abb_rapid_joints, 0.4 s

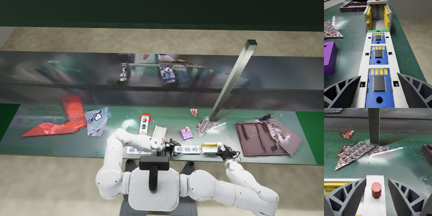R joints -6 14 -52 -101 75 -24 -2, 323 -479 110, 85 4 -53, 4 -100 0, 35. L joints 24 -80 44 -71 -70 -23 -6, 318 -172 25, 4 -88 -48, -100 -5 0, 62. Camera -96 -41 1377, 51 2 -86, 3 -100 -1
T_ROB_R: MoveAbsJ [-6.2,14.4,-52.1,-100.9,75.5,-24.1,-2.2], vmax, fine, tool0;
T_ROB_R: g_MoveTo 34.6;
T_ROB_L: MoveAbsJ [24.4,-80.4,43.8,-70.8,-70.1,-22.7,-5.9], vmax, fine, tool0;
T_ROB_L: g_MoveTo 61.9;

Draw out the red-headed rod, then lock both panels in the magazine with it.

T_ROB_R: MoveAbsJ [-5.5,9.3,-56.4,-98.0,78.0,-27.8,-3.3], vmax, fine, tool0;
T_ROB_R: g_MoveTo 30.2;
T_ROB_L: g_MoveTo 47.0;
